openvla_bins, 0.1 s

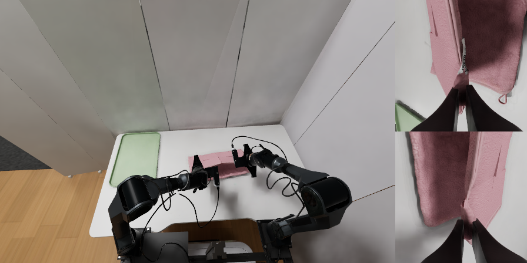R 249 159 880, -7 24 97, -19 -96 23, 9. L 2 199 856, -4 7 100, 14 99 -7, 8. Camera 911, -1 -62 -79

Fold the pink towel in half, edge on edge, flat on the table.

128 129 128 129 128 128 87 128 130 129 128 129 128 88
